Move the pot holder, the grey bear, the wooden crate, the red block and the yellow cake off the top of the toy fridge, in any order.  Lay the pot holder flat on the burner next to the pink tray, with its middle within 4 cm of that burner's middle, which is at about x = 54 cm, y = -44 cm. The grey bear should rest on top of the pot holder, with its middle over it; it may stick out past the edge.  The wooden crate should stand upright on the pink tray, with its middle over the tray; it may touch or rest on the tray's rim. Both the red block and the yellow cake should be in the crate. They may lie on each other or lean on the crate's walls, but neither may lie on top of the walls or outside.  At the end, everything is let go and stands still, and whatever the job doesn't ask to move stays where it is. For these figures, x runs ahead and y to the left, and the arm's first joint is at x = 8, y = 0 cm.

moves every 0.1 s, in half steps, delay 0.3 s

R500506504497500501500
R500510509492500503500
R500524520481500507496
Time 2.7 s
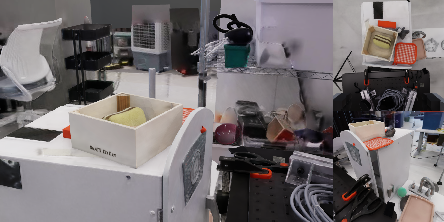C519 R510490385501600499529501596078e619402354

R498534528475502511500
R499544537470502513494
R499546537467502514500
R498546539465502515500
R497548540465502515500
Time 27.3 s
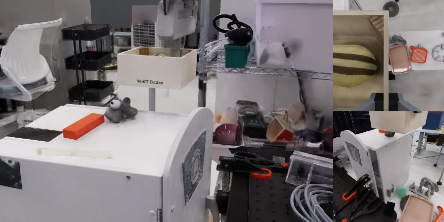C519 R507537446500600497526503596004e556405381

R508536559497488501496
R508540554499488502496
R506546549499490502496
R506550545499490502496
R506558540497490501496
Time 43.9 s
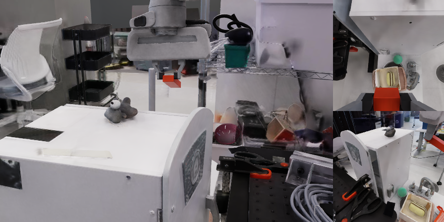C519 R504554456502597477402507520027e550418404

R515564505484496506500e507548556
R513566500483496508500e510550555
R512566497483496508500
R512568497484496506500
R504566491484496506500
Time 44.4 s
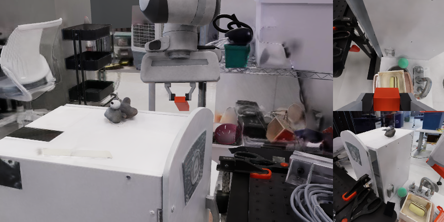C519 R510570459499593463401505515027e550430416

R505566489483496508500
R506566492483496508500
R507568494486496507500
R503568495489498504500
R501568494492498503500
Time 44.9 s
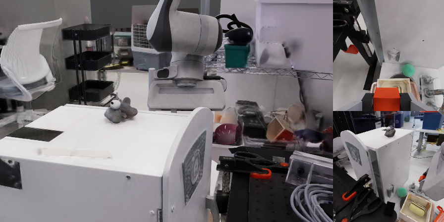C519 R514588457497587450401502510027e551445426

R500568496
R501568498
R501570498
R498570499
R496572500e508570512
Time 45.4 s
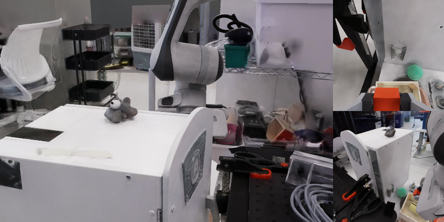C519 R515608455496584445400501508027e550463433

R496570500e508570510
R496564500
R497554503
R492542503
R495522502
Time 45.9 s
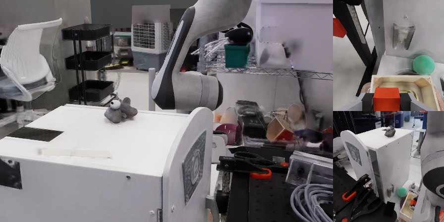C519 R516624454496584445400501508027e550476434

R497516501
R497516501
R497522501
R497522501
R497514503
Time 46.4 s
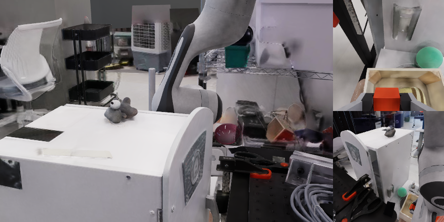C519 R515631454496584445400501508027e550485434

R497508503
R497510501
R498512499
R497512501
R499506502
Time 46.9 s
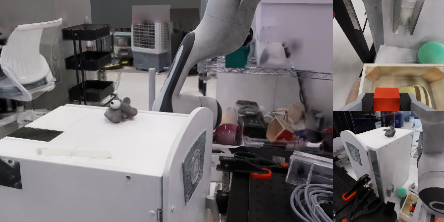C519 R515635454496584445400500508027e550490433

hold
hold
hold
hold
R497498501499500502514
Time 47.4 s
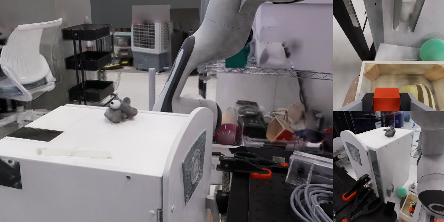C519 R515637454496584445400501508027e550491433

hold
R498498499500500500506
R500500500500500500495
hold
R500498500500500500505
R500482500
R500464500
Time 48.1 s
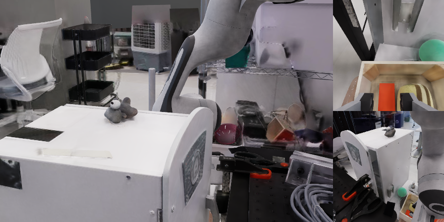C519 R515637454496584445400500508031e551490433

R500434500
R501420498
R502430496
R502450496
R502482496
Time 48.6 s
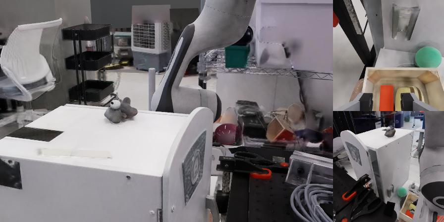C519 R515624455496583445400500507031e550481434

R501496498
hold
hold
hold
R497490501
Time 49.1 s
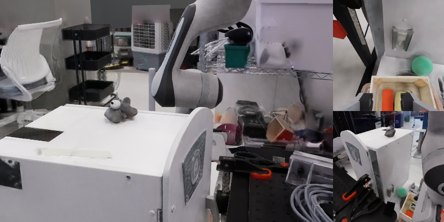C519 R515619454496584445400500508031e551472434

R495478502
R489448504503506497505
R486426507507510494505
R481402507510512492507
R480394504513514491506
R479392502514514489508
R479394497514516489506
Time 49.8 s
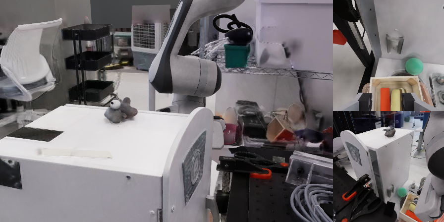C519 R512605456495586449401503514034e550460431

R476398489514516489508
R475400482515518491506
R470404469515518491508
R467408461515518491506
R464416448515518491508
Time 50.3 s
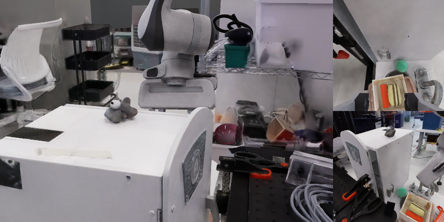C519 R505578455496592461405509530042e548436419

R463422441515518491506
R468436437515518491508
R468444437516518494506e509454438
R473456444516518494508e509462447
R476462447516518494506
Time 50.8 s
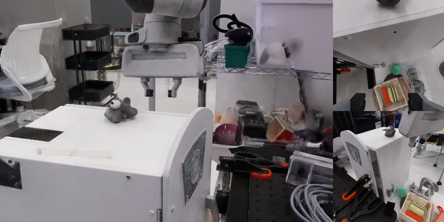C519 R494557442497596473412510546049e548419402

R476468452514518493507
R475470449516518494505
R477476450515520496508
R476480447517520497507
R486490469510510498505
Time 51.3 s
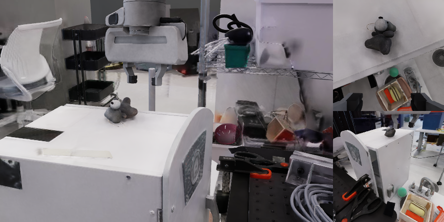C519 R486547428498599487421507561056e549411389

R488500473508508497505
R490504478507510499505
R483506466509510500505
R489504475504506500500
R497504492503502499500
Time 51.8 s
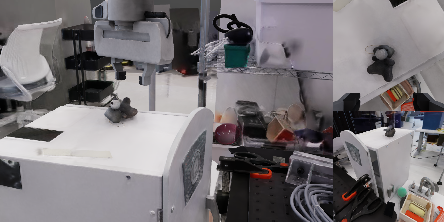C519 R482545419499600496429502571062e549408382

R496506494503502499500
R490508482
R490508482503502499500
R495506491
R497502497503502499500
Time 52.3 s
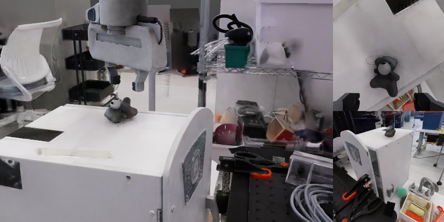C519 R479547413499600499432500573062e547409379

R494504493
R495506491
R495506491
R497504497
hold
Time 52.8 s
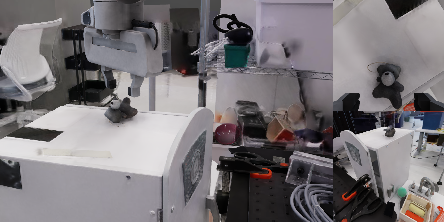C519 R478548411500600500432500574062e545409378

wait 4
R500512500500504500500
R498524499
R496544498500508500500
R495552497500512500500
R495546497500510500500
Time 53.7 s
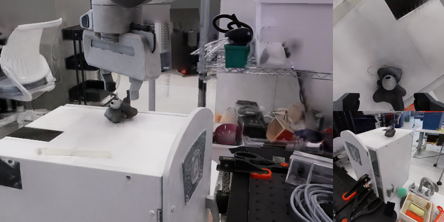C519 R478550411500600500434500575062e543411378

R496532498499506502500
R498512499499502502495
R499502497499500502495
R499498497500500500495
R501498498500500500494
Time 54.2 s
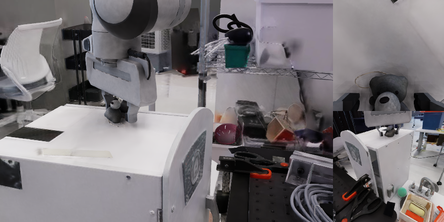C519 R478560410500600500439500579062e536417380

R500498500500500500494
R500498500500500500494
R500498500500500500494
R501498498500500500494
R501500498500500500494
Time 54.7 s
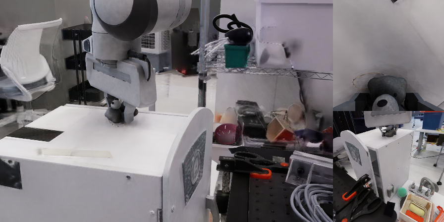C519 R477560410500600501439499579045e536417380

R501500498500500500494
R502500501500500500494
R500500500500500500494
R500500500500500500495
R500500500500500500495
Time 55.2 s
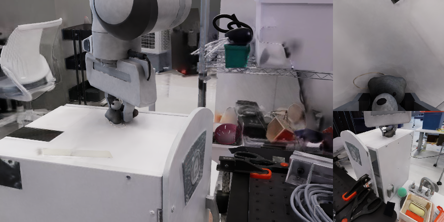C519 R477560410500600501439499579033e536417380

R500474500500500500507
R500450500
R501432498
R503436499
R504470502
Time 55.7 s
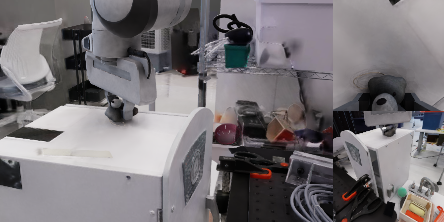C519 R477555410499600500439499579033e538415379

R502492501
R502508501
R499504502
hold
hold
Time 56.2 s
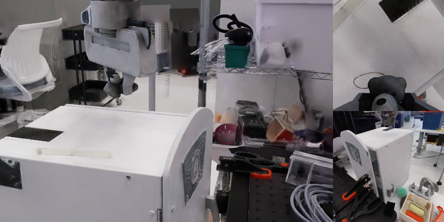C519 R478547410500600500439500579033e545409376

R501500507
R504500515
R511500534500498500500
R516498547500496500500
R521498560502496501500
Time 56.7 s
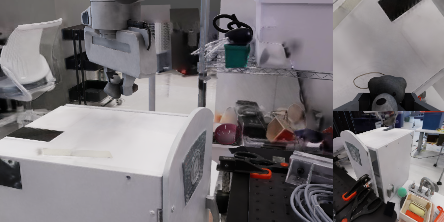C519 R478547412500600501439499579033e545409378

R522498563502494501500
R523500565502494501500
R523502565500494500500
R522504567500494500500
R521504565501494503500
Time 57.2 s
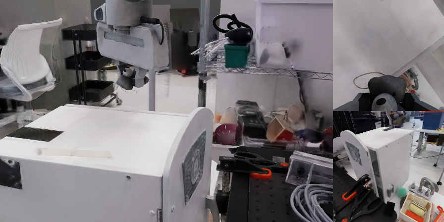C519 R483546426499600502436498577033e547410382

R521506565
R522508563501496503500
R520514562500494500500
R520516562500494500500
R520522562500494500500
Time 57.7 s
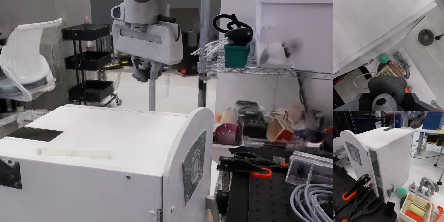C519 R490547443498600503433496574033e547412389

R520524562501494503500
R519530559
R518534557501496503500
R517538554502494501500
R515540553502494501500
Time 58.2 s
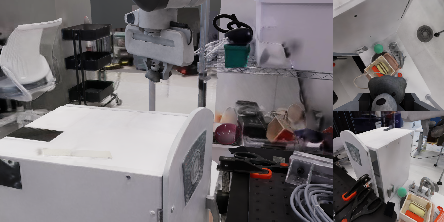C519 R496552459497600505429495571033e546417398

R517546550499494502500
R513548548499494502500
R513552543501496503500
R512554541502496501500
R511558538501494503500
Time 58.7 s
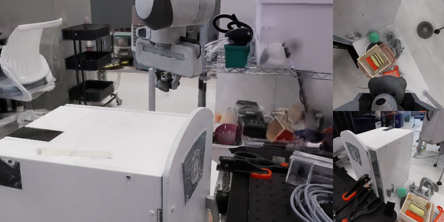C519 R501563473497600505426494567033e544426408

R512558541501494503500e509552548
R511560538501496503500
R511562534502494501500
R506562529502494501500
R506564529502496501500
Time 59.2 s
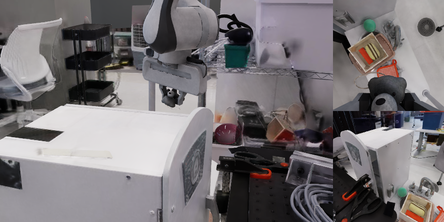C519 R505578483496600507423492564033e544439419

R509564528501496503500
R509566528501494503500
R506566525
R504568524
R502568521
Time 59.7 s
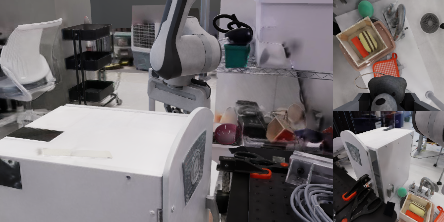C519 R508594490495600508420491560033e544454427

R503570517
R501570516
R500570513
R499570511
R500570509
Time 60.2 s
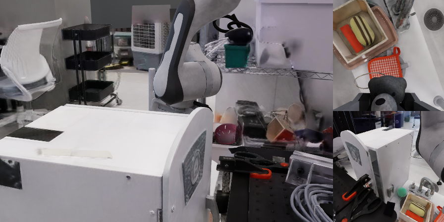C519 R510612494495600508420491559033e545471431

R499570511
R498570510
R497542505
R497536505
R497534505
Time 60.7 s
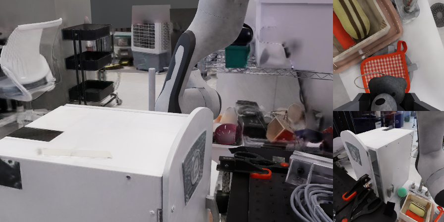C519 R510629496495600509420491559033e546489431

R500546504
R502532501
R498520504
R497514505
R499524502
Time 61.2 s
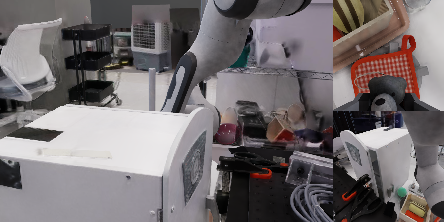C519 R511639496495600509420491559033e548501429

R502522501
R499516502
R498510504
R499512502
R501514503
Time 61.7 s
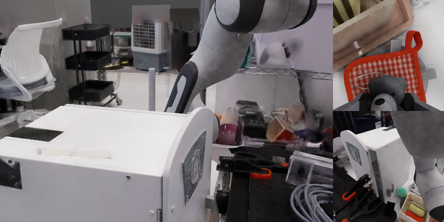C519 R510643497495599509420491559033e549507427

R501514503
R501508503
hold
hold
hold
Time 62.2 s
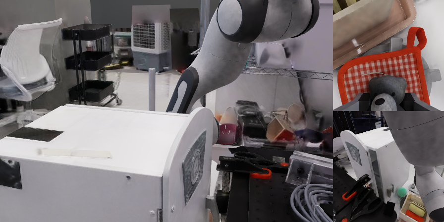C519 R510646497495599508420491559032e550511426

R500500500500500500514
R500498500500500500514
R500498500500500500524
R500498500500500500515
R501500498500500500510
hold
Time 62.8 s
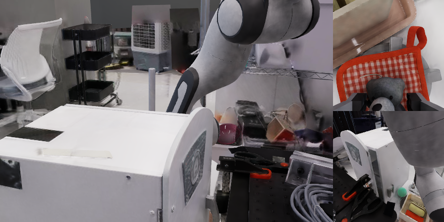C519 R510645497495599509420491559054e550511426

R500478500
R500458500
R501426498
R502410496
R503402495
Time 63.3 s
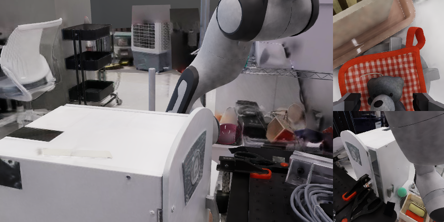C519 R510642497495599509420490559059e549505427

R503402495
R503426495
R503446495
R502480496
R501496498
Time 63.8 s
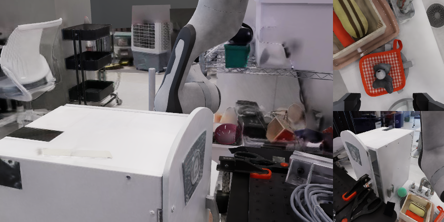C519 R510618497495599509420491559059e546482432

hold
hold
hold
hold
hold
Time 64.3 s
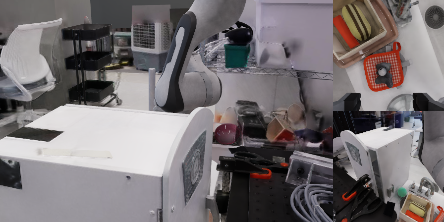C519 R510615497495600508420491559059e546476432

hold
hold
hold
hold
hold
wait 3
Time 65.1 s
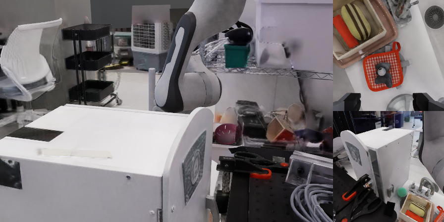C519 R510616497495599509420491559059e546477432

hold
hold
hold
hold
hold
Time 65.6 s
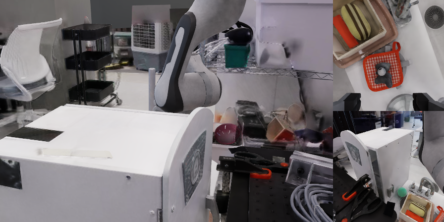C519 R510616497495599509420491559059e546477432

done
